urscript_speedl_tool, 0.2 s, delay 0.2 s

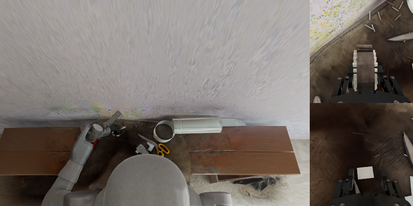R -84 1312 271, -57 63 52, 67 0 74, 45. L -217 1188 397, 35 85 39, 75 0 -66, 39. Camera 1339, 2 90 44, 100 -2 0

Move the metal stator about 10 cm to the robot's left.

speedl(in_tool([-0.009, 0.001, 0.027, 0.00, 0.00, 0.01]), a=5) # right
rq_move(95) # right
speedl(in_tool([0.000, 0.001, 0.001, 0.00, 0.00, 0.00]), a=5) # left
rq_move(255) # left
